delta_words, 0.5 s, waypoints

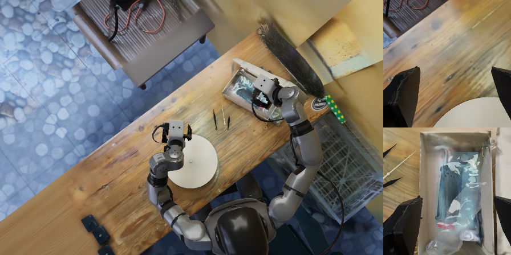R 240 1052 180, -43 87 25, 51 0 86, 70. L -48 1087 59, 3 74 67, 100 1 -6, 69. Camera 1175, 0 100 5, 100 0 0

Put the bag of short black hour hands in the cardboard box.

R right 0 open 1 L left 32 up 7 near 17 tipaway 3 ccw 1 tipright 1 open 1
